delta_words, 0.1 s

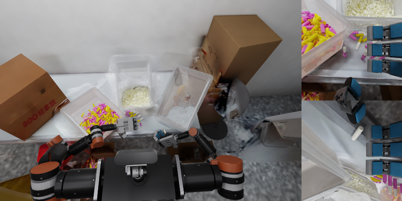R 139 1368 517, -2 41 91, 100 2 2, 13, tips -99 -72 131, -88 -94 124, -63 -110 120, -37 -124 115. L -179 1239 512, -37 84 40, 73 0 68, 26, tips -101 68 134, -94 106 130, -66 120 127, -38 131 119. Camera 1370, 1 84 53, 100 -1 0

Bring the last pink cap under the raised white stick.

R left 4 down 3 away 7 tipaway 0 open 3t500500500i501501499m500501499r500501499 L right 0 open 2t499501500i500499500m500500500r500500500
